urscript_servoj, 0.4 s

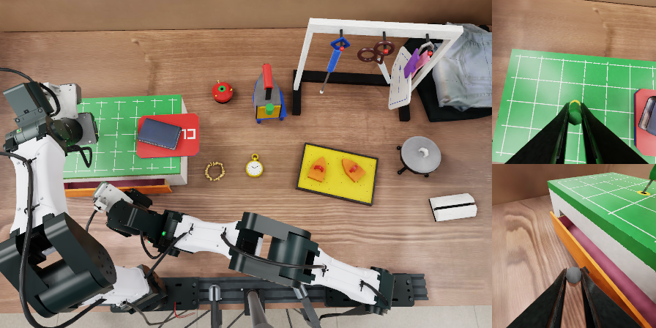R joints 75 141 96 15 13 7, 218 362 57, 46 74 -49, 85 -52 0, 19. L joints 26 94 70 -36 10 17, 376 406 155, 52 6 -85, 12 -99 0, 16. Camera 25 35 903, 32 0 -95, -2 -100 0
servoj([1.3035, 2.4623, 1.6806, 0.2626, 0.2339, 0.1281]) # right
rq_move(204) # right
servoj([0.4503, 1.6360, 1.2279, -0.6350, 0.1735, 0.3043]) # left
rq_move(211) # left

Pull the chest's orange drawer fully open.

servoj([1.3510, 2.4374, 1.6313, 0.2807, 0.2557, 0.1439]) # right
rq_move(255) # right
servoj([0.4433, 1.6337, 1.2894, -0.7056, 0.1703, 0.3079]) # left
rq_move(255) # left
